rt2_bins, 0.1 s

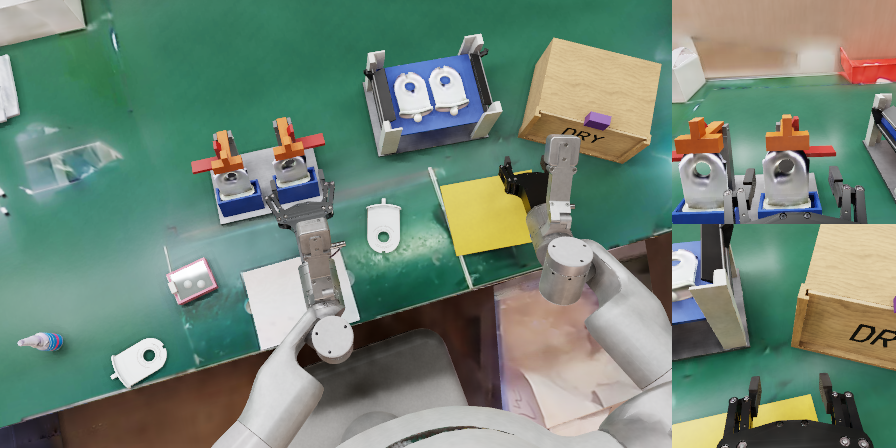R 386 -383 62, 77 -30 -57, -32 -95 7, 55. L 463 0 121, 99 -10 -11, -11 -99 0, 70. Camera 173 37 1036, 22 -8 -97, -33 -94 0

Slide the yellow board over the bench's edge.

0 130 135 125 133 141 133 52 128 128 128 128 128 128 0
